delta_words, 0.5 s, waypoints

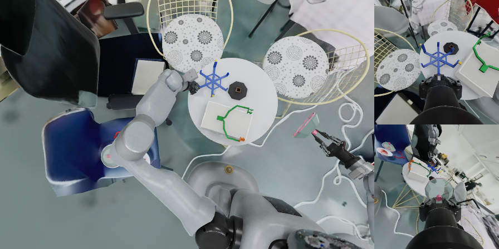R 593 942 77, -47 50 72, 40 -61 68, 24. L 63 1059 332, 45 87 20, 41 0 -91, 12. Camera 1141, 0 99 12, 100 0 0

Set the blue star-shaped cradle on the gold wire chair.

R right 0 close 24 L right 209 down 2 near 13 tipnear 1 cw 13 tipright 1 close 12
